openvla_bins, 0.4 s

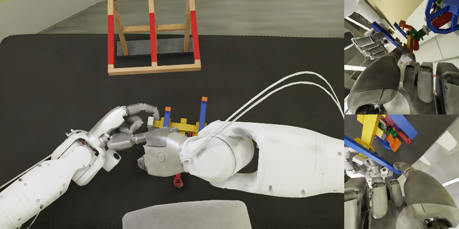R -25 98 781, -7 5 100, 96 28 5, 9, tips -44 -83 192, -43 -98 193, -28 -73 100, -8 -77 94, 10 -85 84. L -37 24 824, 100 8 -1, 8 -94 34, 14, tips -45 82 191, -45 104 190, -28 77 99, -7 79 94, 11 85 83. Camera 1015, 0 -32 -95

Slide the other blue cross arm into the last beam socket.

129 124 129 126 128 126 0 128 128 128 128 128 128 128 128 128 128 128 128 128 128 128 128 128 128 128 128 128 0 128 128 128 128 128 128 128 128 128 128 128 128 128 128 128
